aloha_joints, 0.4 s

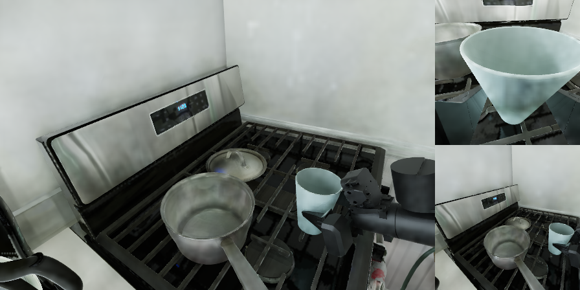R joints -11 75 19 34 0 1, 353 -71 129, 91 -19 -37, -20 -98 -1, 70. Camera 293 332 496, 53 -69 -49, -82 -57 -7
[-0.199, 1.303, 0.323, 0.602, 0.002, 0.011, 0.81]

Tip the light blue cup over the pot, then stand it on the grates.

[-0.172, 1.150, 0.476, 0.298, 0.027, 0.019, 0.34]
